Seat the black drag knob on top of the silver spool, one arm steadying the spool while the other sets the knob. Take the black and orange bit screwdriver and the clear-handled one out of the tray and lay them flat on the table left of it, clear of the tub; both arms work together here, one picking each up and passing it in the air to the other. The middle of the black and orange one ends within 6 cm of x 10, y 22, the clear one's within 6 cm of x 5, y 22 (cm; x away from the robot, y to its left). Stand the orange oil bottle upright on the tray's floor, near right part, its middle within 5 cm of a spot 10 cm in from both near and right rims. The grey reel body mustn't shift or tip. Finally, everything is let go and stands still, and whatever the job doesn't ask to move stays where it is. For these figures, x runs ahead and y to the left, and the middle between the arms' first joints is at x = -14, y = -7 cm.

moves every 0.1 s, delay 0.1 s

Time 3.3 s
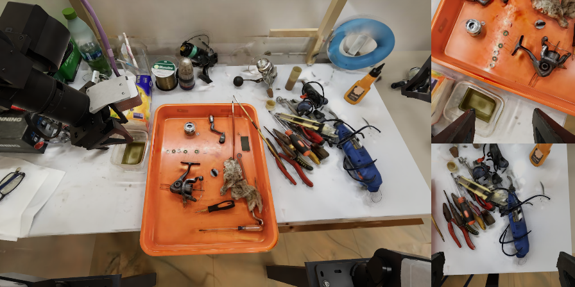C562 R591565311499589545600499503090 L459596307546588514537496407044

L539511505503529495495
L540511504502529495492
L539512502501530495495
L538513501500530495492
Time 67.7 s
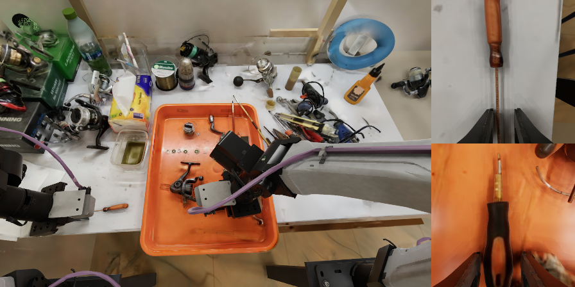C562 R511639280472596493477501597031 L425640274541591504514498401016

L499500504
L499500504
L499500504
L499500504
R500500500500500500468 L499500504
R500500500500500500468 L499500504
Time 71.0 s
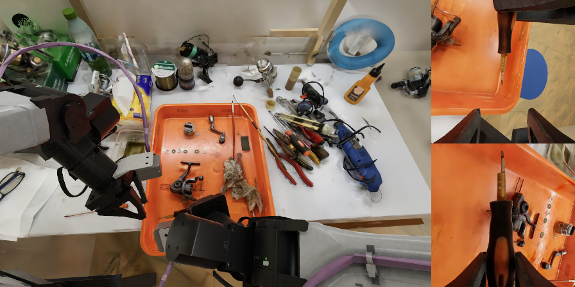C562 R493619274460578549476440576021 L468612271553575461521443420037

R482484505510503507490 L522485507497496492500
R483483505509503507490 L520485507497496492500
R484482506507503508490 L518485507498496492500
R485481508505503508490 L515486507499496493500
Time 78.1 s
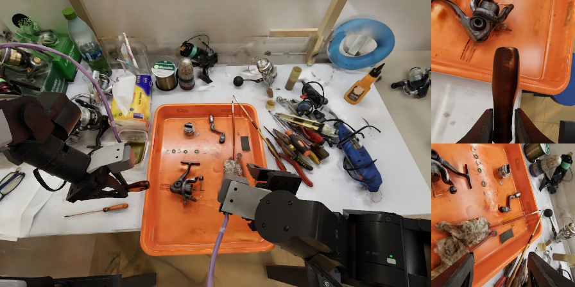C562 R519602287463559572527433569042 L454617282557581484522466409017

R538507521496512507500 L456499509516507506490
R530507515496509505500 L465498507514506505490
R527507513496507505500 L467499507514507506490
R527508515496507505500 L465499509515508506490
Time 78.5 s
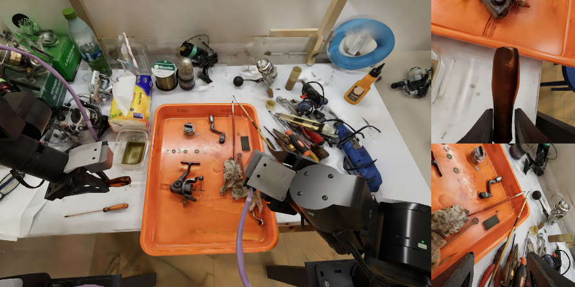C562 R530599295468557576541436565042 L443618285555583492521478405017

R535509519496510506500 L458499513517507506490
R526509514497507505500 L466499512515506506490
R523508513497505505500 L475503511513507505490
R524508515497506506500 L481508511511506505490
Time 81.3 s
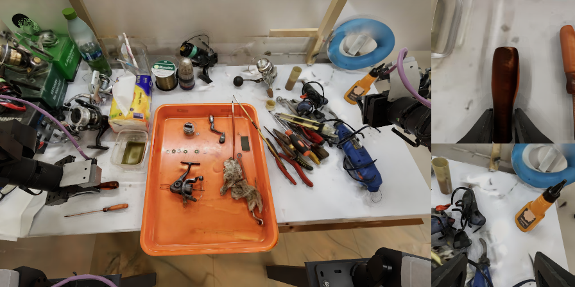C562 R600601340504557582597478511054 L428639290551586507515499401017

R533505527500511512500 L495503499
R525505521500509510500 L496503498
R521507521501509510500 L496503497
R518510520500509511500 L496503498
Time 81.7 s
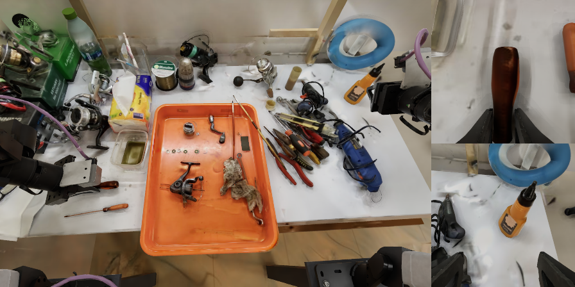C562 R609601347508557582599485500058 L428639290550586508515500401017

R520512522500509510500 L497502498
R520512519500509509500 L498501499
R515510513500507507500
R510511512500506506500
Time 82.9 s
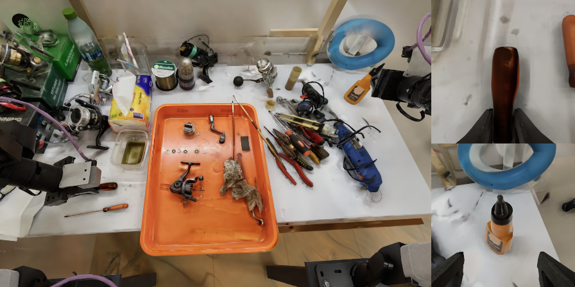C562 R618606358513559580599498485058 L427640290549587507514500401017

R502509504500502502500
R501508504
R500509503
R500509503
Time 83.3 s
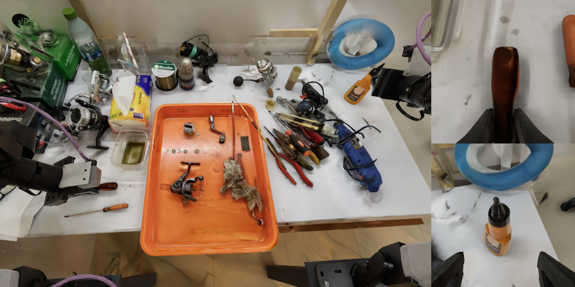C562 R619606358514559580599499483058 L427640290549587507514500401017

R500508502
R500505502
hold
hold
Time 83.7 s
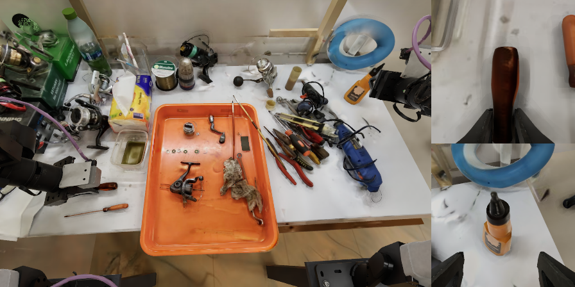C562 R619608359514559579598500482058 L427640290549587507514500401017

hold
hold
hold
R500507509 L500500500500500500514
R501513517
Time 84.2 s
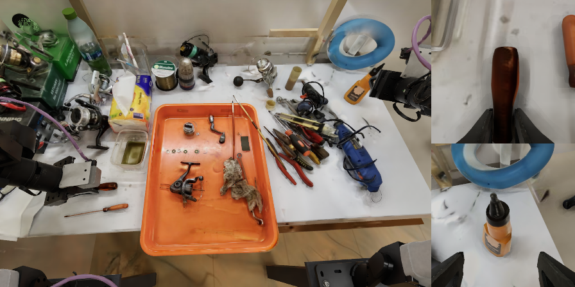C562 R619608359514559579598500482058 L427640290549587507515500401017

R502518523 L500500500500500500512
R503517522
R503511518
R504505516
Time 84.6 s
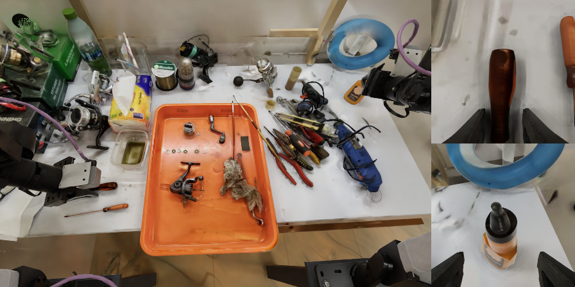C562 R619615366513560579599501483058 L427640289550587507515499401029

R503503513
R503504511
R501504507
R501504506
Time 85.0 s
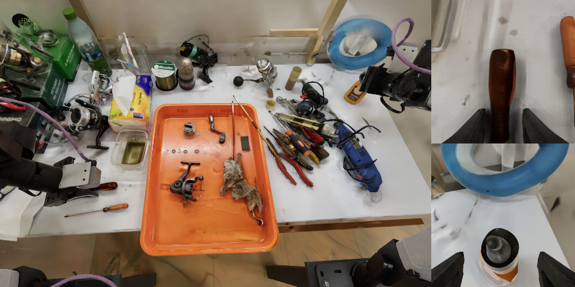C562 R620616370514559580599500483058 L427640289550587507515499401029

R501504506
R502504507
R502505507
R501505506
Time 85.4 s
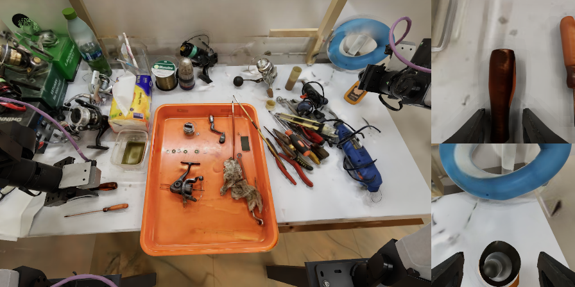C562 R620616373514559580599500483058 L427640289550587507515499401029

R500504503
R500503500
R500503499
R500503499
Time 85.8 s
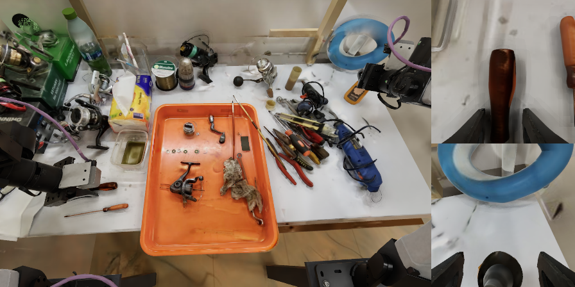C562 R621617374514559580599500483058 L427640289550587507515499401029

R500503499
R500503499
R500503499
R500502499
R500502499
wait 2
R500501499499500501494
R500501499499500501494
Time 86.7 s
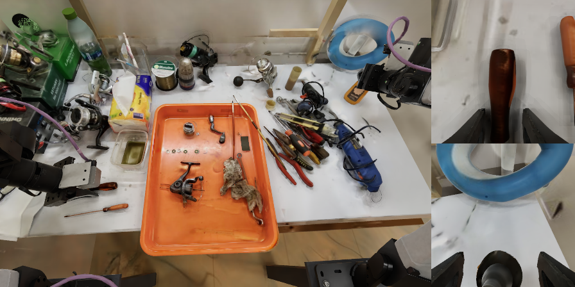C562 R621617374514559580598500483057 L427640289550587507515499401029

R500501499499500501488
R500501499500499500488
R500501499500499500488
R500500500500500500488
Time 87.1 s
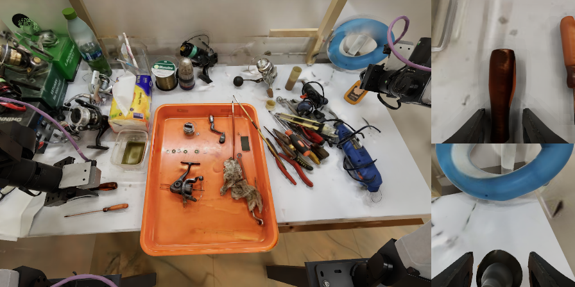C562 R621617374514559579598500482040 L427640289550587507515499401029

R500501499500500500488
R500501499500500500488
R500500499500500500488
R500500500500500500488
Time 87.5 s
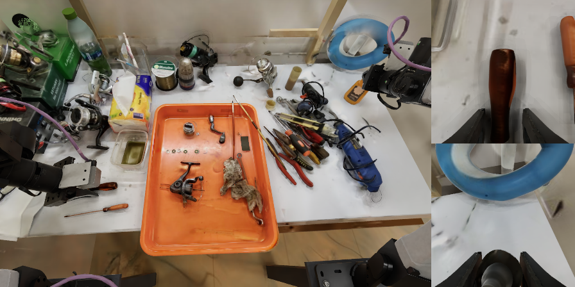C562 R621617374514560579598500482029 L427640289550587507515499401029

R500500500500500500488
R500500500500500500504
hold
L499491501
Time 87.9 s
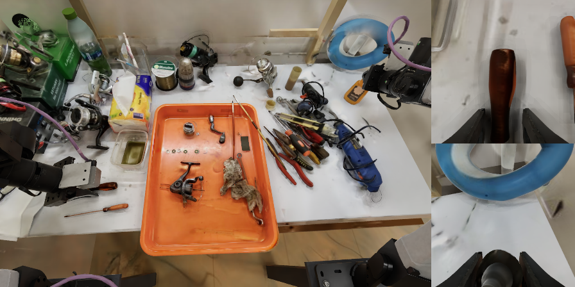C562 R621617374514560579598500482029 L427640289550587507515499401029

L499482501
R500491500 L499470501
R500481500 L502459498
R500463500500497500500 L503445493498500497500
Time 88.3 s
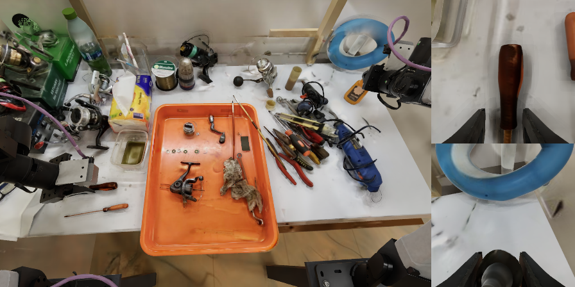C562 R621617374514560579598500482029 L425636291546588509514502401029

R500445500500494500500 L503436488496500495500
R497422499502490499500 L495432480495500495500
R497427500505491498500 L498452478493500494500
R497421497506489498500 L494454470492500493500
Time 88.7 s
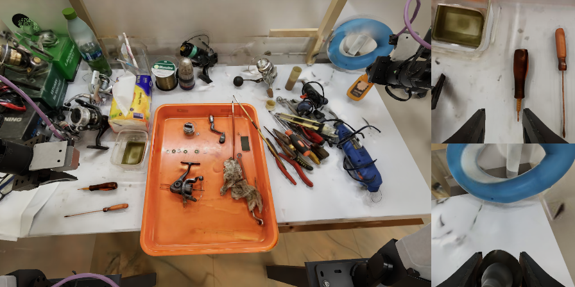C562 R620608375509563577599502487029 L422619294544589513515507401029

R487437488503488498500 L497465469492501493500
R478446480501487499500 L494466473494501494500
R471448474502486499500 L496469477496502494500
R476457480503489499500 L502477481496502494500
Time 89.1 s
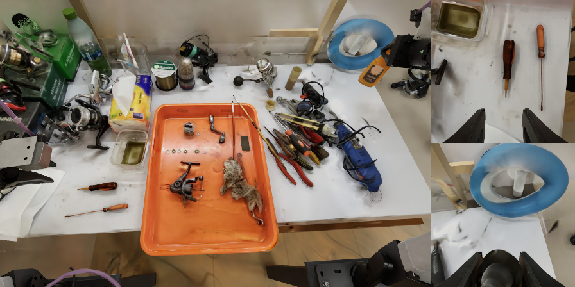C562 R617592371501562578600502497029 L416609288545589510516503401029

R473468478504489499500 L506484485497502494500
R469481473503490499500 L510489488497502494500
R461489467502489499500 L509490490498501495500
R466486475503490499500 L509490491498500495500
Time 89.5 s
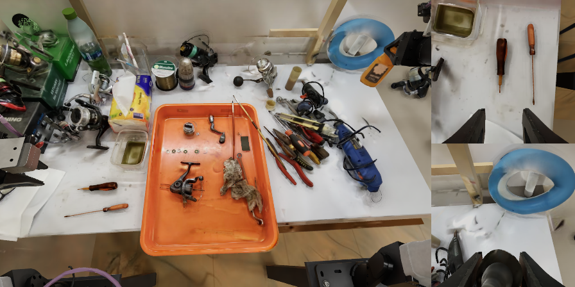C562 R612589365496563578600503503029 L415607287546589508515502401029

R467481477505490498500 L508490492498500495500
R467481476506490498500 L507491494499500496500
R463485470506490498500 L506492497500499497500
R469483478507491498500 L505494499
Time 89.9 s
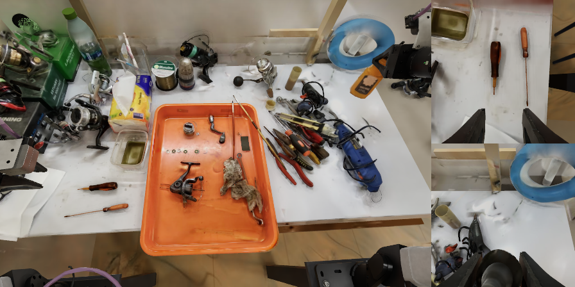C562 R602590356490564576599503510029 L416606285547588506514499401029

R469482479507491498500 L504497500
R469483478507491498500 L502499501
R464486472506490499500
R470485478507492499500
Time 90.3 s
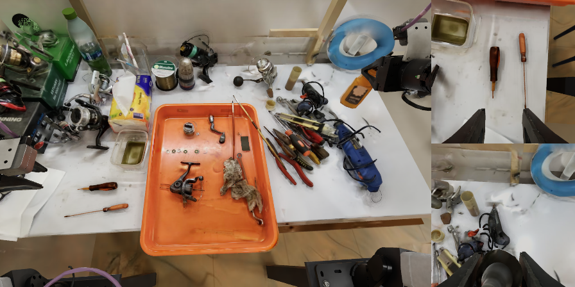C562 R593590348485564576599503517029 L417605284549587507514499401029

R471485478507492499500
R469489476506492499500
R465491472505491499500
R472488478505493499500
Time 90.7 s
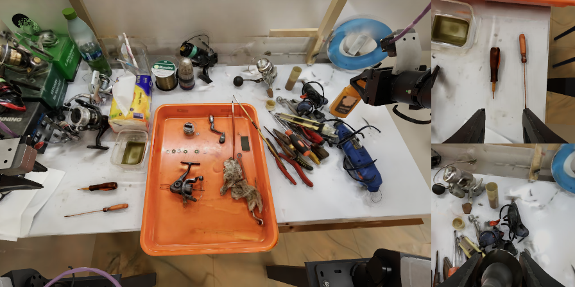C562 R583590340479563575597503525029 L418605284549587507514500401029

R474489478505494499500
R473492475504494499500
R468497469503493500500
R475495476503495500500
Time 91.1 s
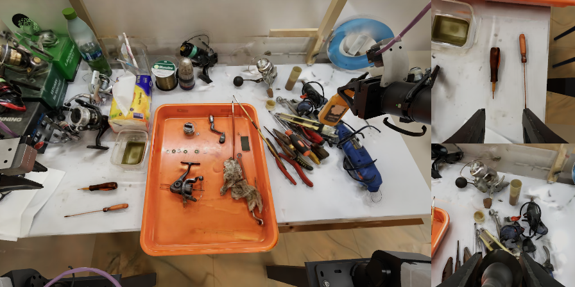C562 R573589332473561574594501533029 L418605284549587507515499401029

R476495476503496501500
R475496475503496501500
R469498469502495501500
R477496476502496501500
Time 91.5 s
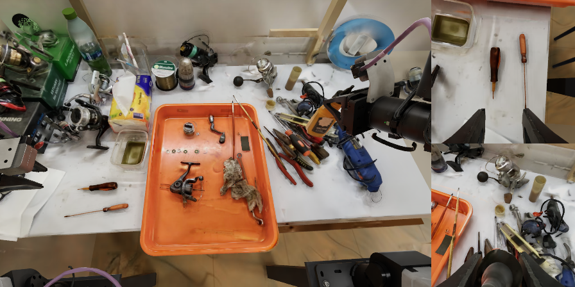C562 R564590324468561573592501540029 L418605284549587507515499401029

R479496477502497500500
R477498476502497500500
R472500470502496500500
R478498476502497501500
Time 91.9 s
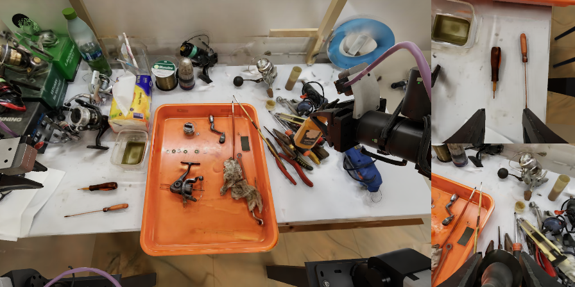C562 R554590316462561570588500547029 L417605285549587507515500401029

R481498478502499501500
R480499477502499501500
R474500472501497501500
R481498478
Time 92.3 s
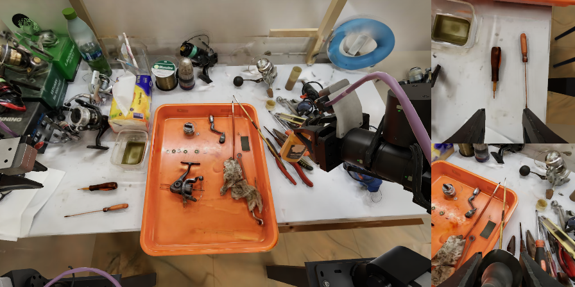C562 R545591307457561567584500554029 L417605285549587507515500401029

R483498480502500502500
R481500479502500501500
R475500474502498501500
R482497481502499502500
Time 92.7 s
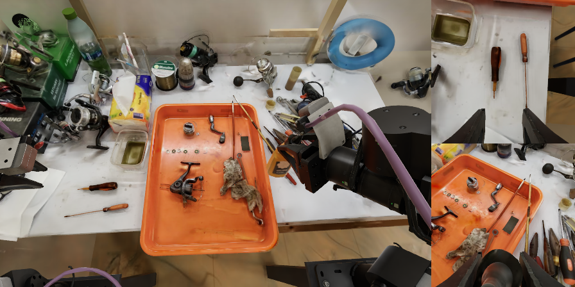C562 R536592298452561563580500560029 L417605285549587507515500401029

R484498483503501502500
R483500482503501502500
R475501476503499502500
R481499484502500503500
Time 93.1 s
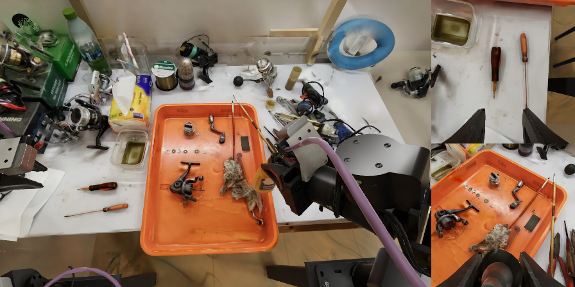C562 R527594289448562559575499566029 L417605285549587507515500401029

R483503488503501504500
R482507489503501505500
R482508489504500505500
R482514490503499505500
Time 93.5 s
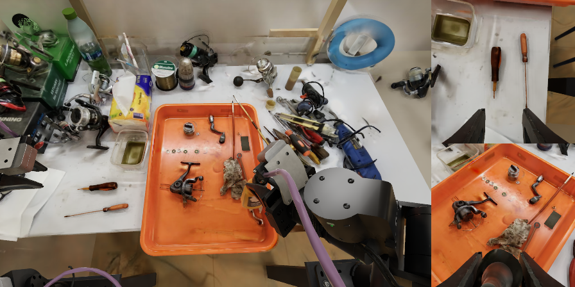C562 R521599282447564556571498570029 L417605285549587507515500401029

R484516494504499506500
R488509498504500507500
R487508498504499507500
R487504500504499509500
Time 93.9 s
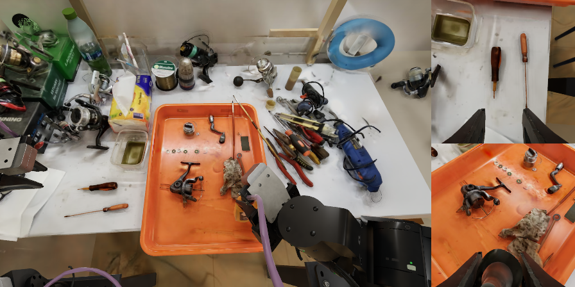C562 R518608278446565553568497573029 L417605285549587507515500401029

R486506499504499508500
R489504499503499507500
R489500500504499507500
R490497502504500508500
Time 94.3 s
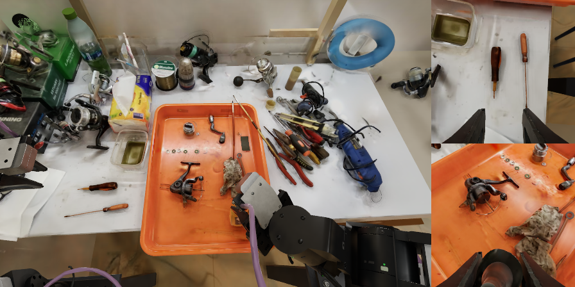C562 R515614276444564552566498575029 L417605285549587507515500401029

R492497501503500507500
R494497502503501506500
R495496502503501506500
R496496502503501506500
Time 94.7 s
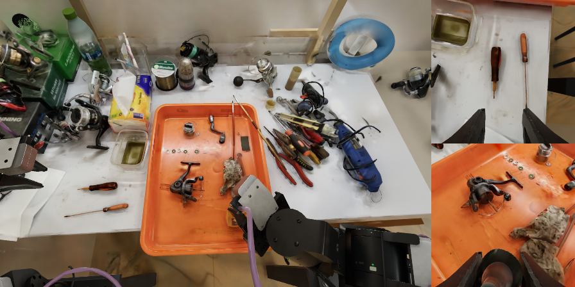C562 R514616276442563552565498576029 L417605285549587507515500401029

R497498503503501505500
R497498503503501505500
R497499502502501504500
R499499502502501503500
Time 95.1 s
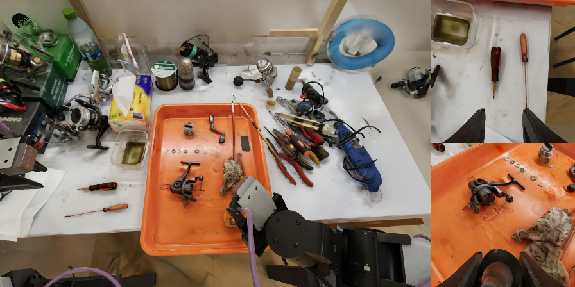C562 R513617276440561552565499576029 L417605285549587507515500401029

R501499502
R502498501
R502499501
R502499501
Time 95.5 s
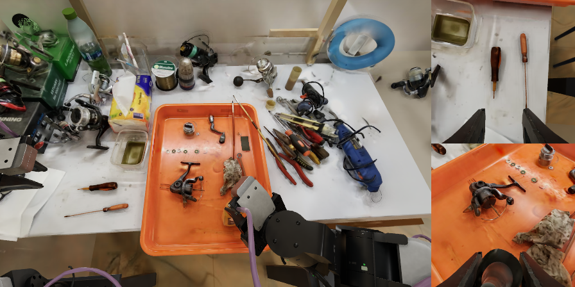C562 R513617276440560552565500576029 L417605285549587507515500401029

R502499501
R502499501
R502499501
R502499501
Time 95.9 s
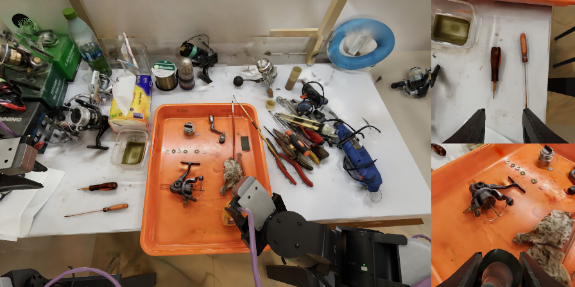C562 R513617277439559553566500575029 L417605285549587507515500401029

R502499501
hold
hold
hold
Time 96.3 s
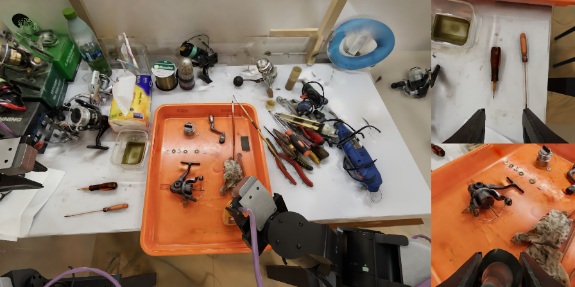C562 R513617277439559553566500575029 L417605285549587507515500401029

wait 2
R499500500
R499501500
R499502500
R499502500
R499502500
R499502500
R499502500500500500514
R499502500
R499502499
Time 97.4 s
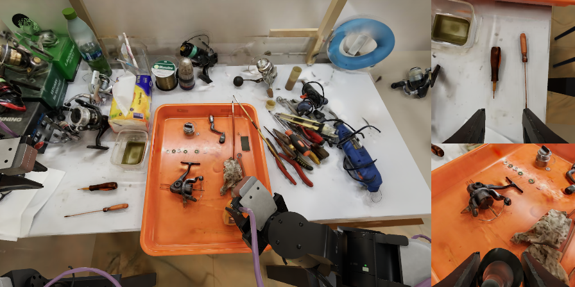C562 R513617277440559554566500575037 L417605285549587507515500401030

R499501499500500500491
R500501499500500500494
R500500500500500500494
hold
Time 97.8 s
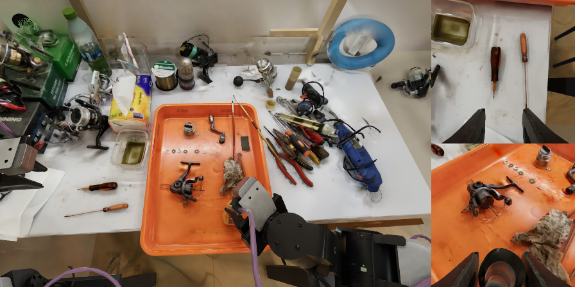C562 R513617277440559554566499575034 L417605285549587507515500401030

hold
hold
hold
hold
R500500500500500500533
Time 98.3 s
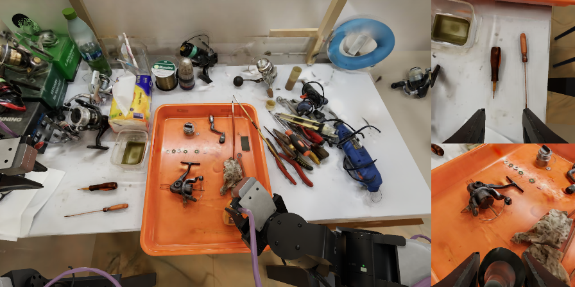C562 R513617277440559554566499575033 L417605285549587507515500401030

R500500500500500500533
R500500500500500500518
hold
hold
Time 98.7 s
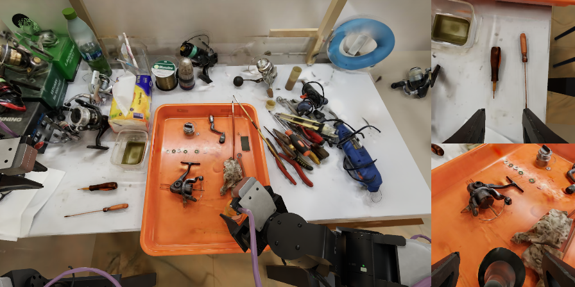C562 R513617277440559554566499575065 L417605285549587507515500401030

hold
R506497495
R512494489
R517490485
R521490484
R528486482498502497500
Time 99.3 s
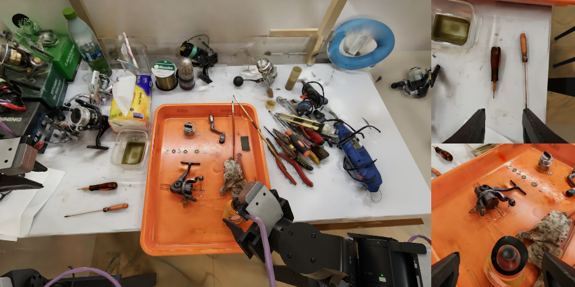C562 R515613273436556553565501576065 L417605285549587507515500401030

R534482479498502495500
R538473476498503494500
R540465476499504494500
R539471481499505493500
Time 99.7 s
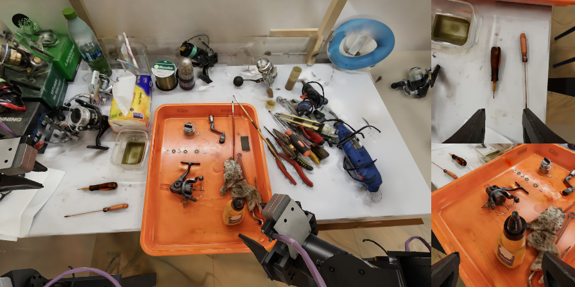C562 R521603265433554551562504578065 L417605285549587507515500401030

R539482489500506492500
R532496500501508491500
R523501505501507493500
R515501508501506495500
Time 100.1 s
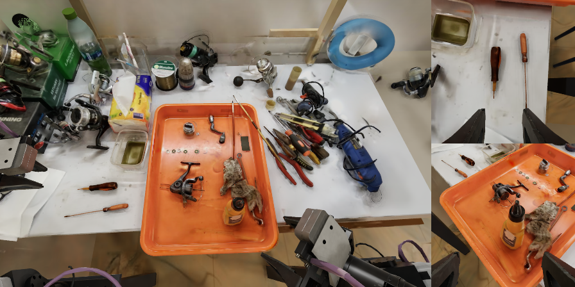C562 R529596258435557550563502578065 L417605285549587507515500401030

R509499506501504498500
R506496505501503499500
R504495504501503500500
R503495503
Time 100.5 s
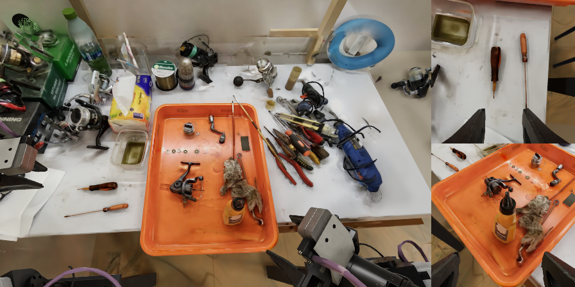C562 R531597259438559552565500576065 L417605285549587507515500401030

R502496502
R501499501
hold
hold
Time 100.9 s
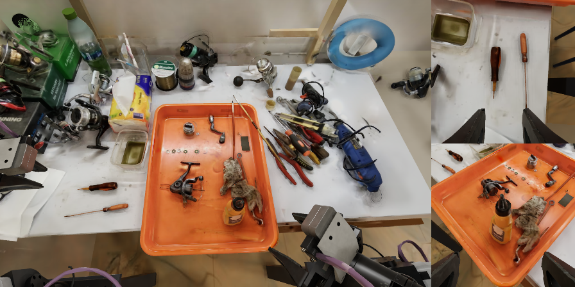C562 R532596260439558553566500575065 L417605285549587507515500401030

hold
hold
hold
hold
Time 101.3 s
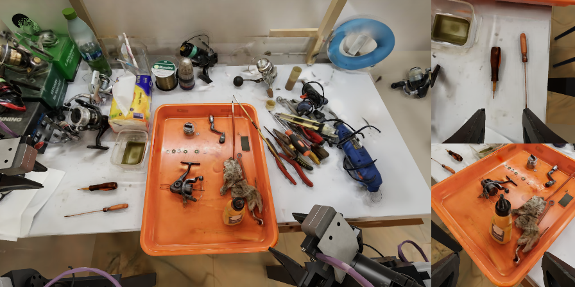C562 R532596260439558554566500575065 L417605285549587507515500401030

hold
hold
hold
hold
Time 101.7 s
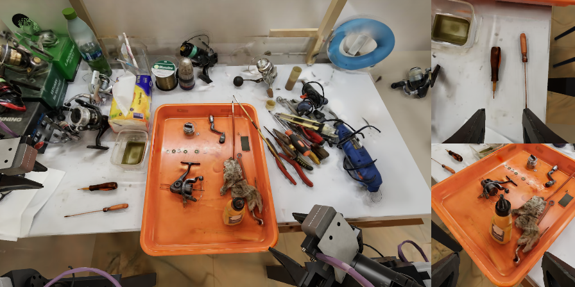C562 R532596260439558554566500575065 L417605284549587507515500401030

hold
hold
hold
hold
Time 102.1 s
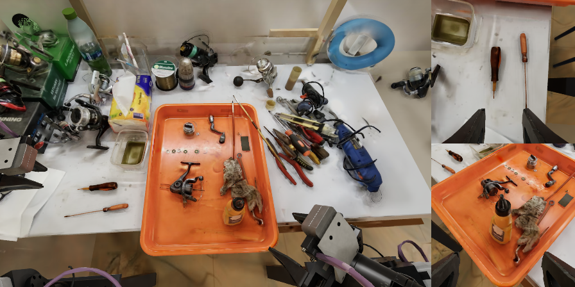C562 R532596260439558554566500575065 L417605284549587507515500401030

done
